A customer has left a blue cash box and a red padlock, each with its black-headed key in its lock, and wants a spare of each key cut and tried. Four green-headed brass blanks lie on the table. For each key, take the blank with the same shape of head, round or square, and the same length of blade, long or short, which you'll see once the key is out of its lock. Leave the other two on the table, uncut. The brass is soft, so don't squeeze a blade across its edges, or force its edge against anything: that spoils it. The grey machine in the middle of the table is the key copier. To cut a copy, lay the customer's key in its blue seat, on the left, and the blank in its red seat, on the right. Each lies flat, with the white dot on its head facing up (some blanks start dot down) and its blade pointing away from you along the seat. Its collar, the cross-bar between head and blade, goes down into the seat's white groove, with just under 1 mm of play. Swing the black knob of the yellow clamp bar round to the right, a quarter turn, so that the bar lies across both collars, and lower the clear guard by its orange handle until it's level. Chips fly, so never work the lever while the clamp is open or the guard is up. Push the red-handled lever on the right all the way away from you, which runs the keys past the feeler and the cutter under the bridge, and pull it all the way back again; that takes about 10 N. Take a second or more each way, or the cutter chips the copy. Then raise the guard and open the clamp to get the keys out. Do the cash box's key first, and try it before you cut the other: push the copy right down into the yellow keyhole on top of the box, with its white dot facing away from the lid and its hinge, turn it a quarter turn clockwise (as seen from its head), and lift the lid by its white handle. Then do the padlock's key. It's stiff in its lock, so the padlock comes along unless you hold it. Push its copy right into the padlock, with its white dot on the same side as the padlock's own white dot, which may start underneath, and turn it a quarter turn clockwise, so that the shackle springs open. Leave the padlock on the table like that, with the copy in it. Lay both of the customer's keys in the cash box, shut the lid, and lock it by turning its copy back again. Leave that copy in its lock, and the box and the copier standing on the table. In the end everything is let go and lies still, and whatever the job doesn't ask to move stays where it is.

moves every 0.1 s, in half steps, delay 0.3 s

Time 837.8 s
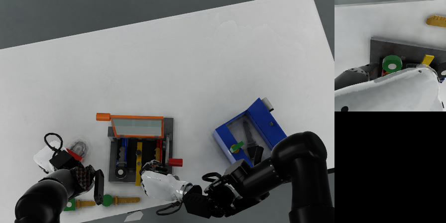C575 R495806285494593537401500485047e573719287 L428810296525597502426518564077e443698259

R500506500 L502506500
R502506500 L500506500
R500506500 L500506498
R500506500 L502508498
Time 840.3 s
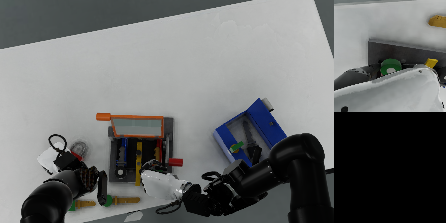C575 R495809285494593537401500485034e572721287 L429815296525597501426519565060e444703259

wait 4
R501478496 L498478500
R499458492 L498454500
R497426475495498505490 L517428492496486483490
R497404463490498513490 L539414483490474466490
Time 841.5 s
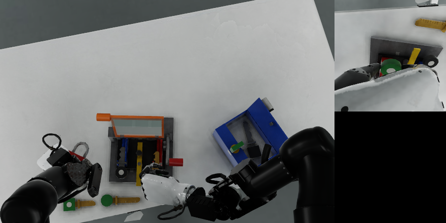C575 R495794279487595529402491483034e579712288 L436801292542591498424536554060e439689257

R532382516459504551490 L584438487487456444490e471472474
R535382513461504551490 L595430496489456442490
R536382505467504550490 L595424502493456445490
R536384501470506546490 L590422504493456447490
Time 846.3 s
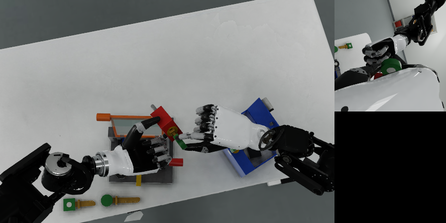C575 R510721293407529476465409524034e621729258 L500730304560476576548587489060e414681239

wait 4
R500504500495506507490 L500500498507492489490
R500504500490512515490 L500500498515482478490
R498506498488514517490 L501506494516480472490
R498506498488512517490 L501508494514480472490
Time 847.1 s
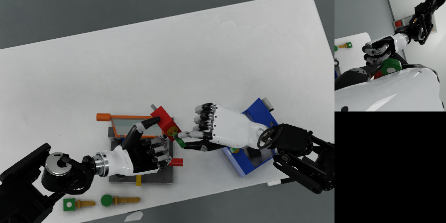C575 R510721294407528477467409525034e620730258 L500729304559474577550586491060e413683239

R498508498486512516490e485552460 L502510496514480472490
R498508498486514516490e480560451 L502508496516480472490
R500506498486514518490 L505508495516480470490
R500506498486514518490 L505508495514480470490
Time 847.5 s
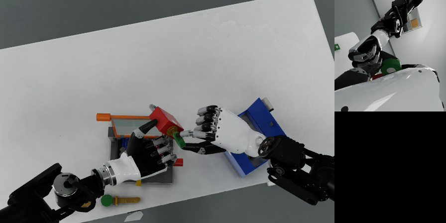C575 R510721294402515484480408533034e619736254 L500729304541455579565576509060e412692240

R498506500486514516490e470552450 L504508497514478472490
R498506500486512516490e463556443 L504508497516478472490
R500504500485514520490 L506508499516480470490e531600492
R500506500486514518490 L508508499516480470490e535606480
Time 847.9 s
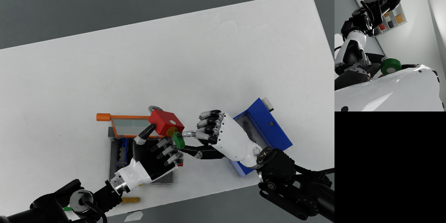C575 R509721293400502493495409542034e615745245 L500730304518439577576559528060e416706243

R496510498486512516490 L505516495514480472490
R496508498486512516490e446542434 L504512497514480472490
R498504500491508511490e458532448 L506508497508488483490e535558482
R500504500493502505490 L506506497501496494490e512530483
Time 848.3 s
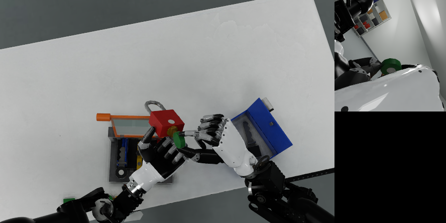C575 R510721293401489503512413548034e608754236 L500730304494428569580538547060e422723242

R498504498 L504506497
L504502499
L504500499
L504500497
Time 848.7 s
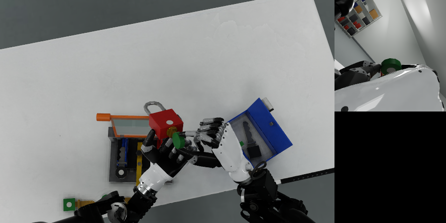C575 R509722293402483508519417552034e603758229 L500731304480426565579527555060e428733240

L504500499
L504500499
R500502500500500500528 L504500499
R500502500500500500528 L504500499
R500500500500500500518 L504500499
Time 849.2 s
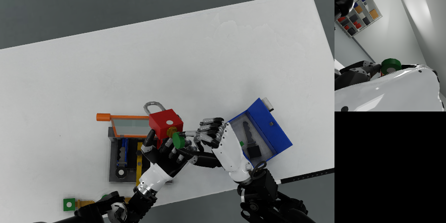C575 R509722293402483508519417552034e603758229 L501731304480426564579527555060e428733239

R500500500500500500505
hold
hold
hold
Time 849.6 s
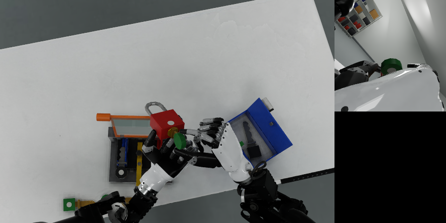C575 R509722293402483508519417552050e603758229 L501731304481426565579527554060e428733240

R518502498
R537506497
R555492523505502495500e522488485
R562476548507504491500e522486501 Le495524473
R559456570509508489500 L490508497500504512490e475516462
R550448581512506483500 L475532491497506524490
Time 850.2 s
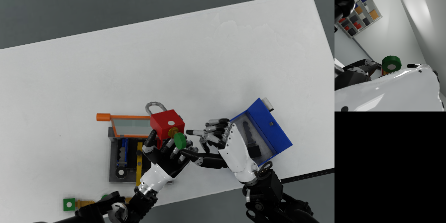C575 R515722295401485507517416552050e607756229 L501731303481426565579527554060e427733238

R541448576512506485500 L455530490503510543490
R532454563512506487500e514478550 L445532487505516557490
R522466545509504491500 L429534489506516565490e416418463
R518472535507502495500 L425536490507516569490e427414460
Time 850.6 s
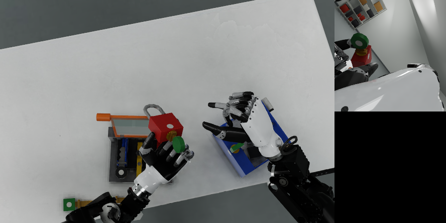C575 R525715308401491511513413547050e611753234 L500734302493425565578537550060e422732234

R510486517 L420544492507518569490
R503492504 L418542493507518569490
L416542497507518571490
L415542499507518569490
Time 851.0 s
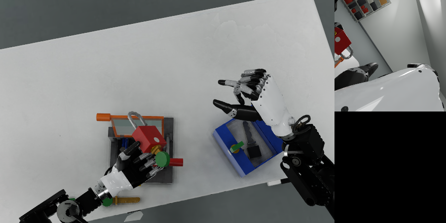C575 R530709317401497513509410543050e613749241 L488744297537430561561568541060e408717229

L415540501507520568490
L419542502507520568490
L423542504507518569490
L425544504505518567490
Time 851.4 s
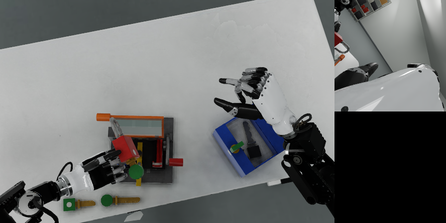C575 R530709317401497513508410543050e613749242 L473756294576457549527589536060e402702225

L431542507506520565490
L434546510505520567490
Re508492503 L444546511505520567490
Re508492503 L452546510503520567490
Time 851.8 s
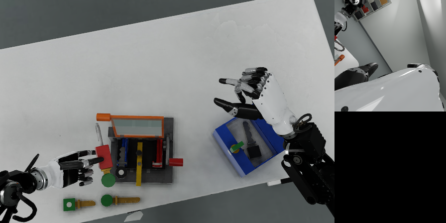C575 R530708317401497513508410543050e613749242 L457768292594499534487592538060e402693225

L460548511504522565490
L464550513504522565490
L468556516502522565490e559484574
L472560516502522565490e577492587
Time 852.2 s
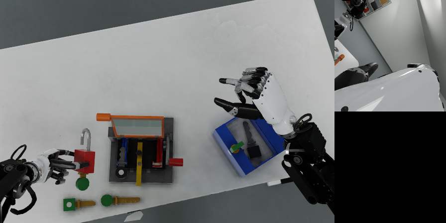C575 R530708317401497513508410542050e614748243 L444780291587546520450575544060e406688230

L480556530505526567490
L485564524504526565490
L492578515501520551490
L503588506500514534490e590576552
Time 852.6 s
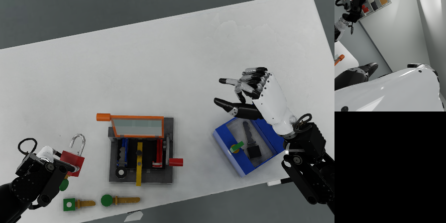C575 R530708317401497513508410542050e614748243 L433793292556582508428544553060e417687244

L508576501500506516490e568562533
L525556507
L516530504
L508514497
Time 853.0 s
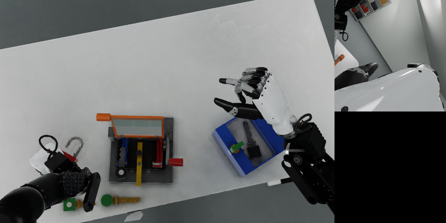C575 R530708317401497513508410542050e614748243 L427807294526596502424519562060e433697256

L506504501
L506502503
L506502503
L506502503
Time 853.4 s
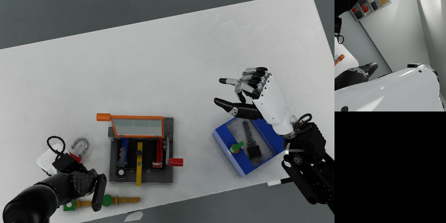C575 R530708317401497513508410542050e614748243 L429812294526597502425519564060e437702257

L504500502
hold
hold
hold
hold
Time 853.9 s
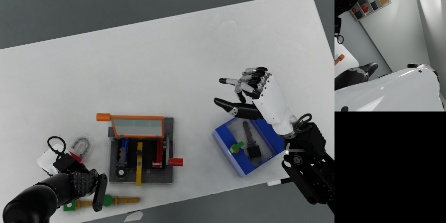C575 R530708317401497513508410542050e614748243 L430812295526596503425519563060e437703257

L500502500
L500506500
L502506500
L502506500e519500507
L502506500e523498509
L509504507
L507504505
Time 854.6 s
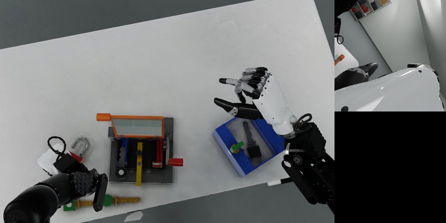C575 R530708317401497513508410542050e614748243 L429813294526596503424518562060e437703257

L502506500
L500508498
L500500500
L500500500
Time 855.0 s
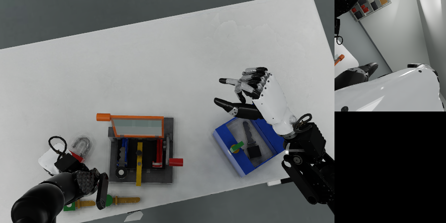C575 R530708317401497513508410542050e614748243 L430814295526596504424518563060e440703258

hold
hold
hold
hold
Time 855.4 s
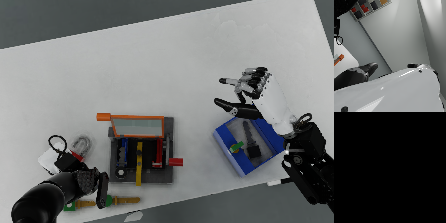C575 R530708317401497513508410542050e614748243 L430814296526596504424518563060e440704258

L500502498502500500528
L500500498502500500528
L500500498500500500518
L500500500500500500505
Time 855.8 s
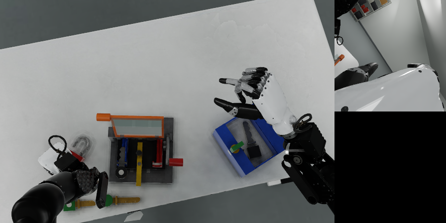C575 R530708317401497513508410542050e614748243 L430814296526596504424518563060e440704258

hold
hold
hold
L494478499
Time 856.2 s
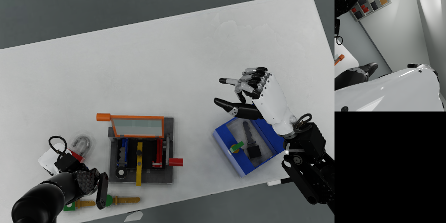C575 R530708317401497513508410542050e614748243 L430814296526596504424518563077e440703258

L490456497500502500500
L506450499504530501500
L528454500508556501500
L543468494506566499500
L547476494508570499500
L545482492508572499500
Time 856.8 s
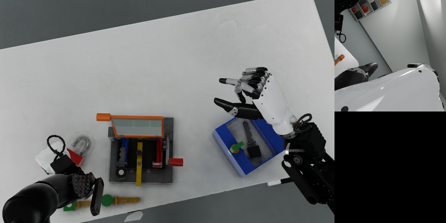C575 R530708317401497513508410542051e614748243 L432806295526597501439516578077e439696258

L544486490506572501500
L543486492506570501500
L545486494506572499500e467494488
L537486493508570499500e450496481
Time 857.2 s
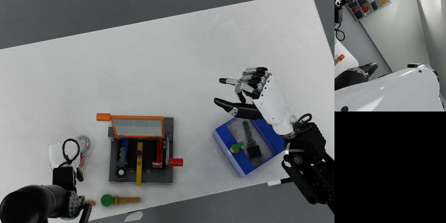C575 R530708317401497513508410542051e614748243 L439803294524597493481511598077e439691258

L523488493508566501500
L529488494508568499500
L533486496508570499500e468502486
L531486496508568501500
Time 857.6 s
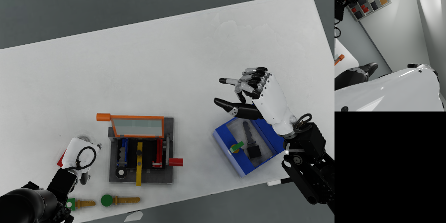C575 R530708317401497513508410542051e614748243 L449800292518597486536507593077e434689256

L531488496508568501500
L541486497508570499500
L535488496508568501500
L531506494508558501500
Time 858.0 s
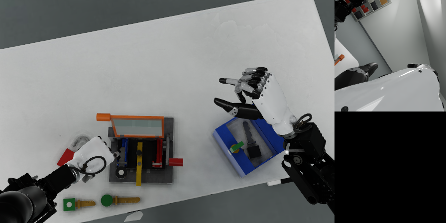C575 R530708317401497513508410542051e614748243 L458797290510598484578502562077e430690254

L527526491506548501500
L512544485500524502500
L502552486
L503532490e491534491
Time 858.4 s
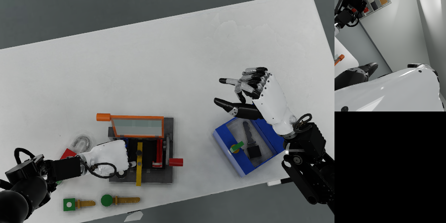C575 R530708317401497513508410542051e614748243 L467796290503599487598499519077e427694252

L503512494e489518491
L492504497
L496502499
hold
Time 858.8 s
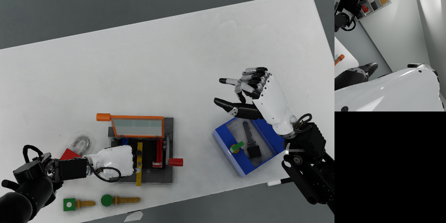C575 R530708317401497513508410542051e614748243 L469802288502599487599500512077e426702252

hold
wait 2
L500510498500500500465
L501520496500500500465
L503524494500500498485
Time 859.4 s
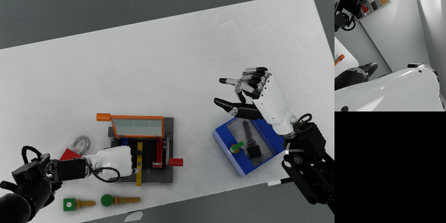C575 R530708317401497513508410542051e614748243 L468803288502599486599500512077e425703251

L505524495e486534484
L503520494e482532482
L491522489
L497510496
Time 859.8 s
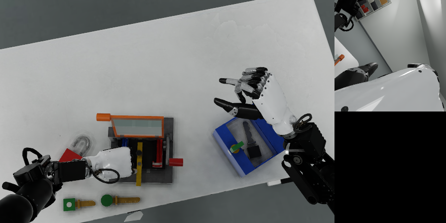C575 R530708317401497513508410542051e614748243 L468806288502599487599499512047e425706251

hold
hold
hold
L502500500500502500460
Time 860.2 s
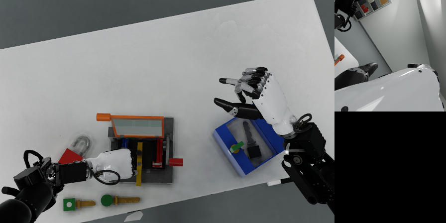C575 R530708317401497513508410542051e614748243 L467809287502599486599500513047e424710249

L502500500500502500460
L500500500500500500472
L500500500500500500472
L500500500500500500472
